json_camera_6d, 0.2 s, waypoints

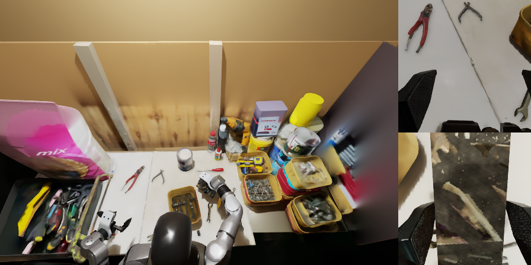R 50 337 1015, -29 46 84, 62 -58 53, 62. L -363 397 791, 28 -18 94, 94 24 -24, 82. Camera 1051, 2 -66 -75
{"right": {"position": [0.050, 0.337, 1.015], "rotation": [-0.729, -0.674, 0.116, 0.618, -0.577, 0.534], "gripper": 0.062}, "left": {"position": [-0.363, 0.397, 0.791], "rotation": [0.185, -0.954, -0.235, 0.941, 0.241, -0.238], "gripper": 0.082}}

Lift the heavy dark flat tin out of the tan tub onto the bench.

{"right": {"position": [0.054, 0.358, 1.041], "rotation": [-0.706, -0.694, 0.140, 0.652, -0.561, 0.510], "gripper": 0.050}, "left": {"position": [-0.364, 0.397, 0.791], "rotation": [0.186, -0.954, -0.234, 0.941, 0.241, -0.237], "gripper": 0.082}}
